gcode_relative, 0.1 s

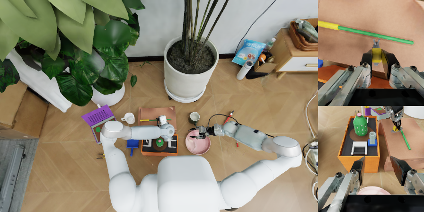R 382 -157 252, 9 84 -53, 100 -10 0, 46. L 499 43 176, 49 10 -87, 18 -98 -1, 16. Camera 44 59 1506, 41 0 -91, -5 -100 -2

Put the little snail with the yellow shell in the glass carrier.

T2 G91 G1 X2.0 Y-1.1 Z5.0 A-0.1 B-0.2 C-0.1 S11.0
